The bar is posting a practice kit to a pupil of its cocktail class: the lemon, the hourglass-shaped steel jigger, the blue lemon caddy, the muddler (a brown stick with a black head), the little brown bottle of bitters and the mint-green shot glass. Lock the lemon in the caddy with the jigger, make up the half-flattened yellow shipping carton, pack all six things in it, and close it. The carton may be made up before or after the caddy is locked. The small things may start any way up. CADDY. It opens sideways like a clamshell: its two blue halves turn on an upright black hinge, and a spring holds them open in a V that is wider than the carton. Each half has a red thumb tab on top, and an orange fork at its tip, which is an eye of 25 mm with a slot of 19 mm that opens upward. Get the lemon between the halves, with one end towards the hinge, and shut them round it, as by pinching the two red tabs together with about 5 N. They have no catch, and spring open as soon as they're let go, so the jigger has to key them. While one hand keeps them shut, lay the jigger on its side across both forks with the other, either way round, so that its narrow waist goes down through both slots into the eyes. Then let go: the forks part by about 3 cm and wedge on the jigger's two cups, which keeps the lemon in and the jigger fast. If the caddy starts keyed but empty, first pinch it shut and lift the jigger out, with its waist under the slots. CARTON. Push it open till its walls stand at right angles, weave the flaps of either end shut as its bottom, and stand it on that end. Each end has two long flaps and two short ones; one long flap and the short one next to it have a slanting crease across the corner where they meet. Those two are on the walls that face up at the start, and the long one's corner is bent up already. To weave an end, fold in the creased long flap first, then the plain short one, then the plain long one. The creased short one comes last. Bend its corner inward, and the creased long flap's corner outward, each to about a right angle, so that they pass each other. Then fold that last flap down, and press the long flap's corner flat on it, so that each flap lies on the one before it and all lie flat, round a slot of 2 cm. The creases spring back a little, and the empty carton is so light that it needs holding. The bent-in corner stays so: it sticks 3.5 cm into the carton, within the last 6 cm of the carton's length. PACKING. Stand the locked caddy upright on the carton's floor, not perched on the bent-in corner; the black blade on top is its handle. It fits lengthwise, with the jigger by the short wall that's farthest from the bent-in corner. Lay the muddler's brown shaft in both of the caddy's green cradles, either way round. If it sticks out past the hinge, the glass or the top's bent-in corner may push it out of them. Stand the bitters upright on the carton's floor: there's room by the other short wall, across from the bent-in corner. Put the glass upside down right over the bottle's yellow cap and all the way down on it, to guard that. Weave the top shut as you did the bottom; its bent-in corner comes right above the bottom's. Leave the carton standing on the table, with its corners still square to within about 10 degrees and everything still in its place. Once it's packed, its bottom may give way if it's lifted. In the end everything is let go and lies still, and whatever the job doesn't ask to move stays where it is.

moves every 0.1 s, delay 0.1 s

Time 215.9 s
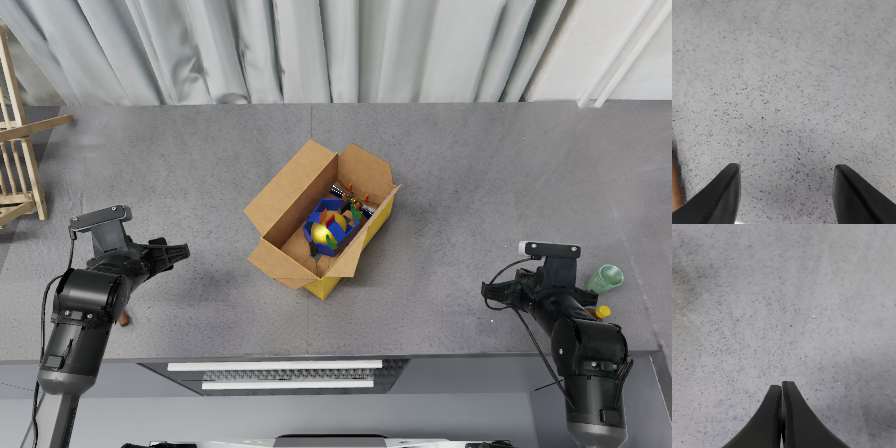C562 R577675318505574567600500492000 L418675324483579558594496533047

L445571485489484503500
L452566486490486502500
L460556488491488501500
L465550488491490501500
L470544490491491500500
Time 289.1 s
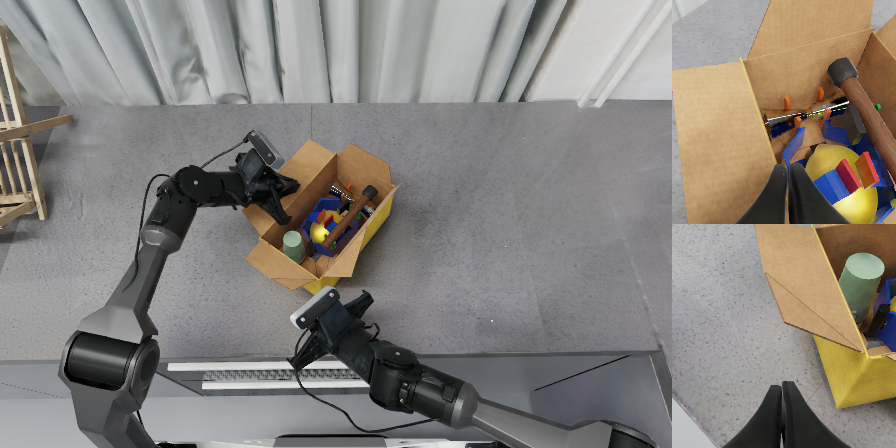C562 R488686307445561558573501568000 L483679364565562543555499417000

R492488500506495503500 L502497501
R492488500507495503500 L501498501
R492487500507495503500 L501498500
R492488500506495502500 L501498500
R493489500506494502500 L501498500
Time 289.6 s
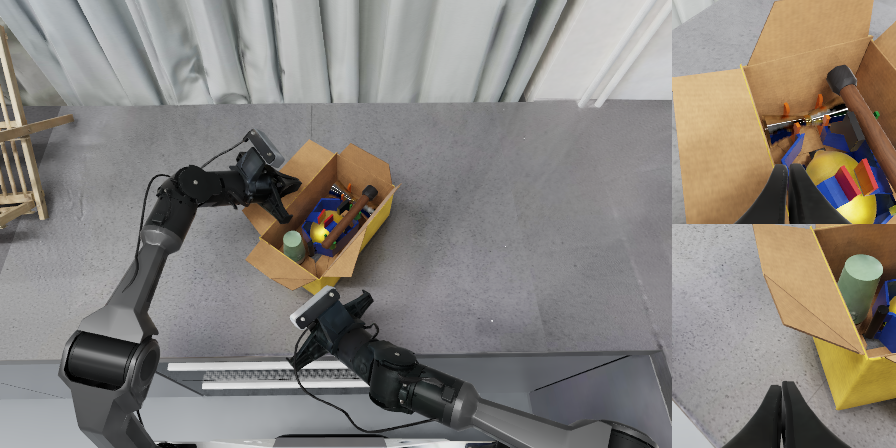C562 R488686307446561558573501568000 L484679365566561544556499417000

R493488500506494502500 L501498500
R493488500506495502500
R493488501506495503500 L501498500
R493487501506495503500
R493487501506495503500
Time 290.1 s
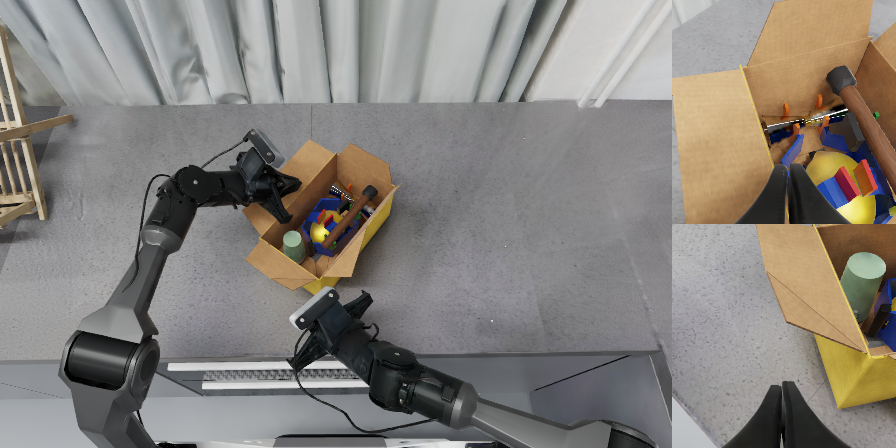C562 R488686307445561557573501568000 L484679365566561544556499417000

R493487501506495503500
R493487501506495503500
R493487501506495503500
R493487501507495503500
R493487501507495503500
R493487501506495503500
R493488500506495503500
R493488501506495503500
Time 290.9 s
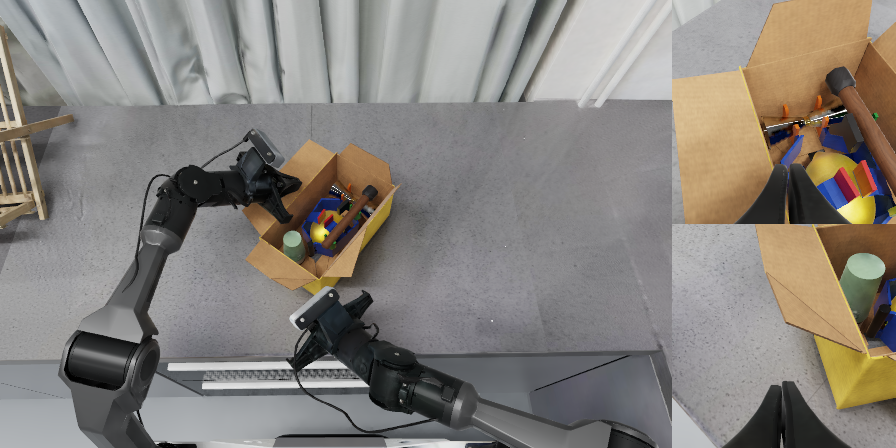C562 R488686307445561558573501568000 L484679365567561543555499417000

R486488506508494504500 L498510502500500501500
R478488511509492505500 L496519503501500503500
R474492516509493506500 L496525502
R473495518508493505500 L496529501
R480484517507494505500 L498528499
R487472516507495505500 L498527498498500501500
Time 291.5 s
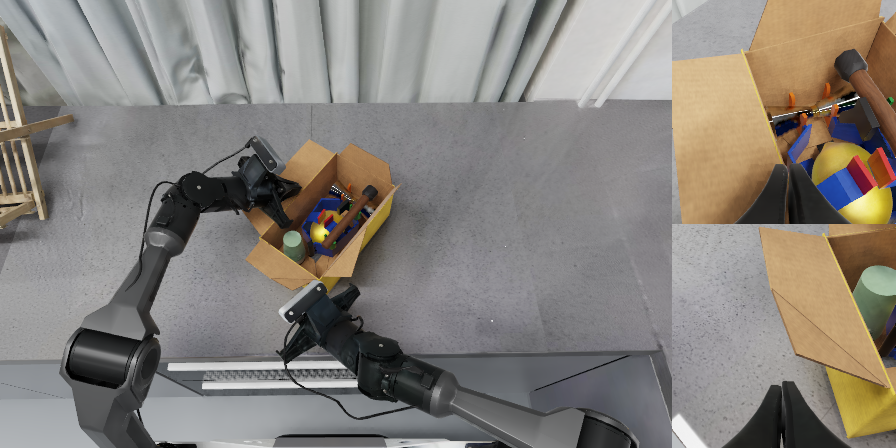C562 R482690313443559558572500570000 L483686365565561545555502417000

R494459515508495505500 L499519498
R498453514509496506500 L499515497
R504454516509497505500 L498515497497500501500
R508453520509497505500 L498515496496500501500
R506458515509497505500 L498515496496500502500
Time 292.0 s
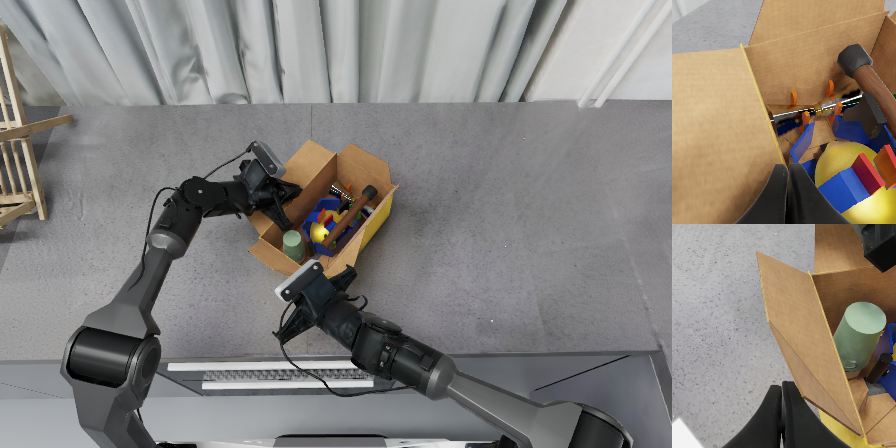C562 R482683318443558558571501570000 L484686366566559546555502417000

R502464508510497506500 L498515496496500502500
R499469504510497506500 L498515496496500502500
R498470504510497506500 L498515496496501502500
R497471504510497506500 L498515496496501502500
R497471504509497507500 L498515496496500502500
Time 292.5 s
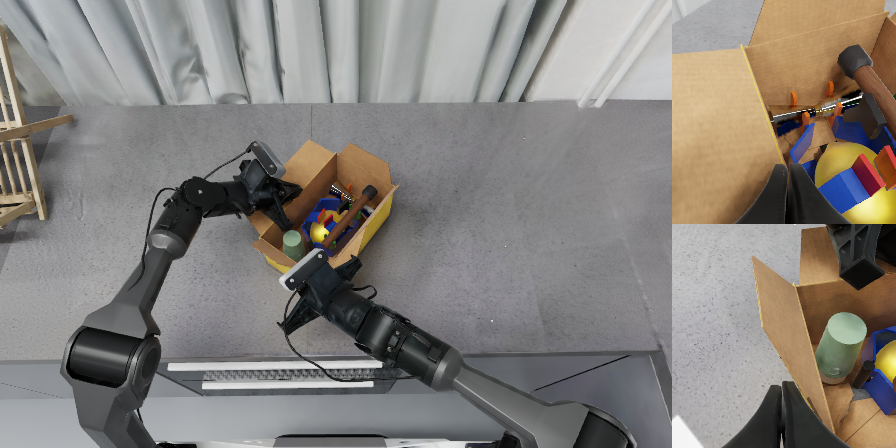C562 R483681320443559557571500571000 L484686366566559546556502417000

R497471504509498507500 L498515496496500502500
R497471504510498507500 L498515496496500502500
R497470503510498507500 L498515496496501502500
R497471503510497506500 L497515496496501502500
R496471502509496506500 L498514496496500502500
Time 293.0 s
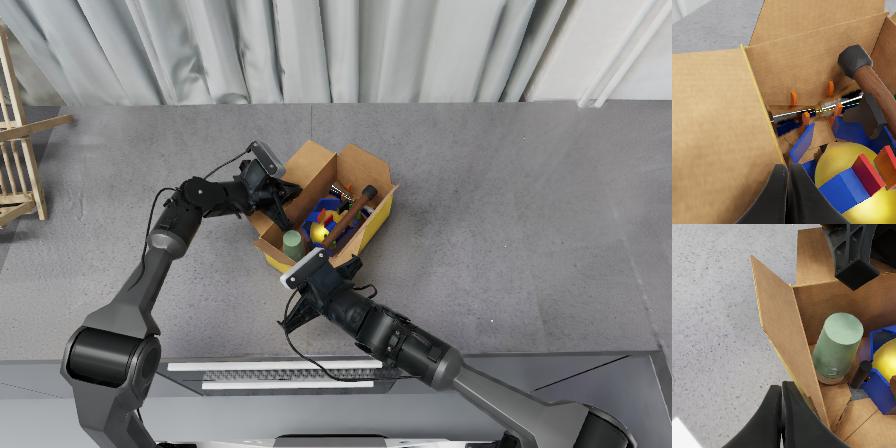C562 R484681320443559558572500570000 L484686366566559546556502417000

R496471502509496506500 L498514496496500502500
R497471503510497506500 L498514496496501502500
R497471504510497507500 L498514496497501502500
R497470504510498507500 L498514496497501502500
R497471503510497507500 L498514496496501502500
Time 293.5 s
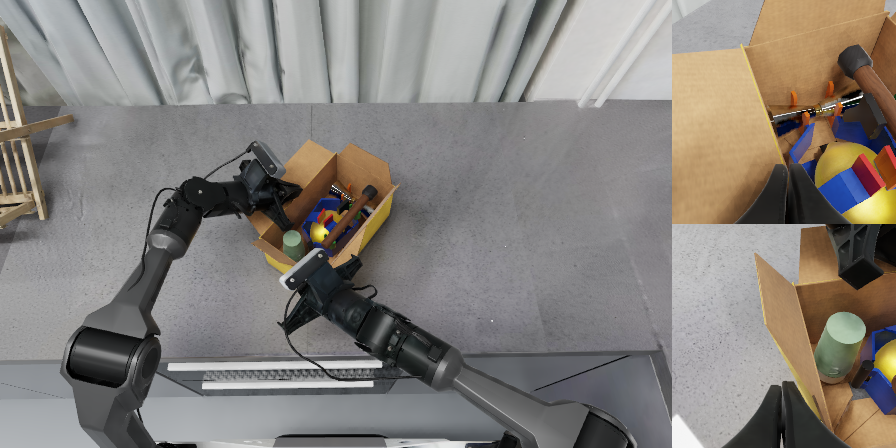C562 R484681320443559557571500570000 L484686366566559546556502417000

R496471503509497507500 L498514496496500502500
R496471503510497507500 L498514496496500502500
R497471503510497507500 L498514496496501502500
R497471503509497507500 L498514496497501502500
R496471503510497507500 L498514496497501502500
R497471503510497507500 L498514496496501502500
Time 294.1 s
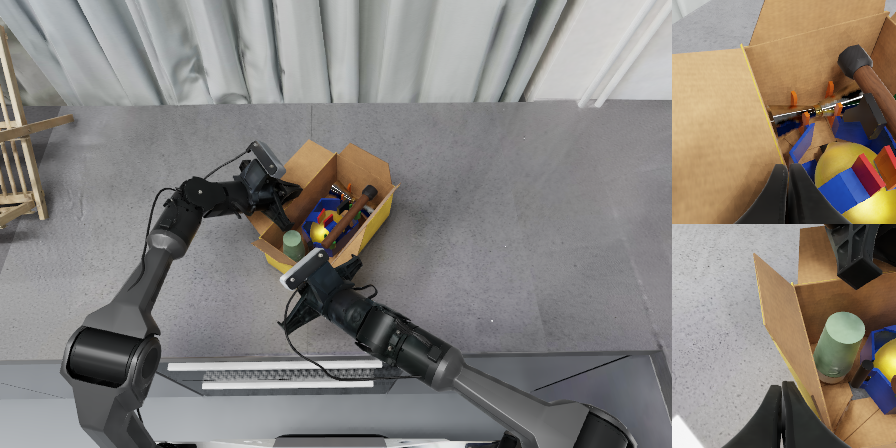C562 R484681320443559557571500570000 L484686366566559546556502417000

R496471503510497507500 L498514496496501502500
R496471503510497507500 L498514496496500502500
R496471503510497507500 L498514496496500502500
R503466505510498506500 L498514496496501502500
R509462508511498506500 L498514496497501502500
R511461511511499506500 L498514496497501502500
